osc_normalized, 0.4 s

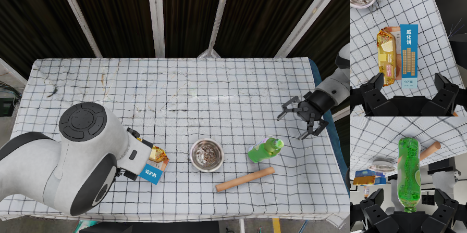R 495 -379 158, -66 61 -43, -68 -73 0, 85. L 311 150 229, 0 1 -100, -95 32 1, 85. Camera 223 2 852, 36 3 -93, 12 -99 1

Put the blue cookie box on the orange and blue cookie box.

done
